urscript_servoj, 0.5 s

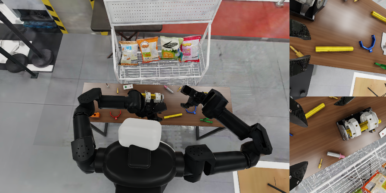R joints -51 -79 52 -131 -42 60 31, 426 -263 188, 33 31 -89, 89 -41 18, 80. L joints -72 22 -93 -109 87 54 23, 320 -118 83, 12 -47 -87, -98 -22 -1, 36. Camera 4 -26 1327, 35 2 -94, 5 -100 -1
servoj([-0.8867, -1.3731, 0.9072, -2.2816, -0.7390, 1.0516, 0.5405]) # right
rq_move(51) # right
servoj([-1.2609, 0.3914, -1.6267, -1.9073, 1.5230, 0.9428, 0.4058]) # left
rq_move(162) # left

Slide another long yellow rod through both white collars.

servoj([-1.2266, 0.3680, -1.6304, -1.8721, 1.5124, 0.9177, 0.4172]) # left
